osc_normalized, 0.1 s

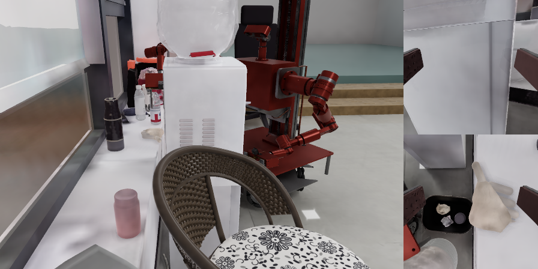R 474 -231 558, 24 41 -88, 86 -50 0, 94. L 315 209 359, 99 -11 2, -11 -99 -8, 94. Camera 1178 1181 969, -53 -78 -34, -83 56 0

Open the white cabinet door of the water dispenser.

[0.082, 0.012, -0.085, -0.003, -0.033, 0.109, -0.98, -0.017, -0.093, -0.027, 0.007, 0.036, 0.035, -1.00]
